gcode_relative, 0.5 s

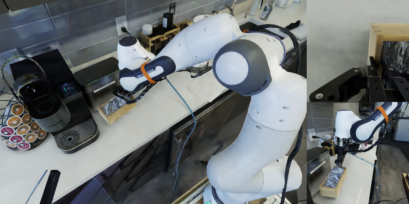R 616 102 302, 14 3 -99, -18 98 0, 9. Camera 5 335 1021, 54 -34 -77, -53 -85 0

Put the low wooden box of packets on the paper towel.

G91 G1 X-21.7 Y-30.5 Z36.1 A-0.1 B0.0 C0.0 S0.0
